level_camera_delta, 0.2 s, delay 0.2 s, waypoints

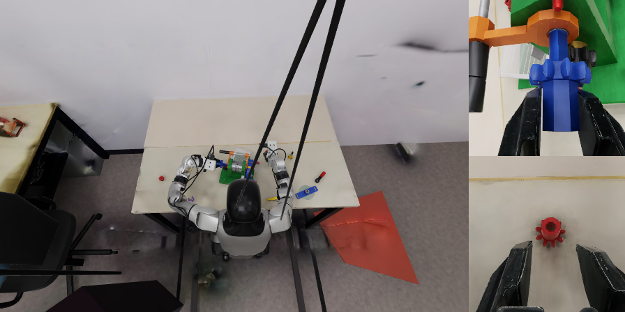R 189 1066 618, -3 70 71, 100 0 4, 33. L -96 988 511, 76 60 25, -15 55 -82, 22. Camera 1119, -1 87 49, 100 1 0

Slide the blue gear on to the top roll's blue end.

R500500499500500499499 L512500497500500500478
